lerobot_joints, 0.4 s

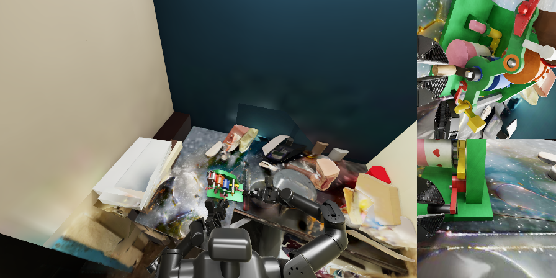R joints -108 -66 132 -101 -151 24 -4, 491 -195 39, 39 62 -68, -13 -69 -71, 14. L joints -6 25 -41 -135 67 25 55, 417 -40 87, 80 -41 -43, -17 -85 50, 16. Camera -75 76 1192, 70 -1 -71, -2 -100 0
{"right_j1.pos": -108.0, "right_j2.pos": -66.2, "right_j3.pos": 131.7, "right_j4.pos": -100.5, "right_j5.pos": -150.6, "right_j6.pos": 23.6, "right_j7.pos": -3.7, "right_grip.pos": 13, "left_j1.pos": -5.7, "left_j2.pos": 24.6, "left_j3.pos": -40.6, "left_j4.pos": -134.9, "left_j5.pos": 67.3, "left_j6.pos": 24.7, "left_j7.pos": 55.0, "left_grip.pos": 15}

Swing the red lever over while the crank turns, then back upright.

{"right_j1.pos": -108.0, "right_j2.pos": -66.2, "right_j3.pos": 131.7, "right_j4.pos": -100.5, "right_j5.pos": -150.6, "right_j6.pos": 23.6, "right_j7.pos": -3.7, "right_grip.pos": 0, "left_j1.pos": -7.0, "left_j2.pos": 22.1, "left_j3.pos": -42.1, "left_j4.pos": -134.8, "left_j5.pos": 66.9, "left_j6.pos": 25.7, "left_j7.pos": 57.4, "left_grip.pos": 0}
